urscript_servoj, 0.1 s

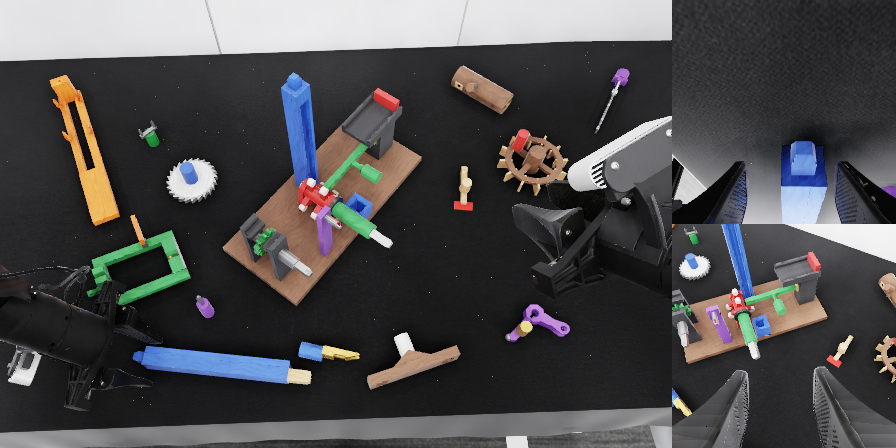R joints 27 50 -61 2 53 -2, 226 -177 295, 67 41 -62, 50 -86 -2, 34. L joints 11 83 -34 -33 60 -49, 184 240 25, -8 -50 -86, 99 -14 -1, 47. Camera 2 -3 704, 47 0 -88, -4 -100 -2
servoj([0.4710, 0.8730, -1.0683, 0.0268, 0.9335, -0.0307]) # right
rq_move(169) # right
servoj([0.1941, 1.4540, -0.5959, -0.5788, 1.0453, -0.8528]) # left
rq_move(136) # left

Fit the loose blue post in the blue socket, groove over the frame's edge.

rq_move(168) # right
servoj([0.1763, 1.4668, -0.5789, -0.6089, 0.9968, -0.8328]) # left
rq_move(135) # left
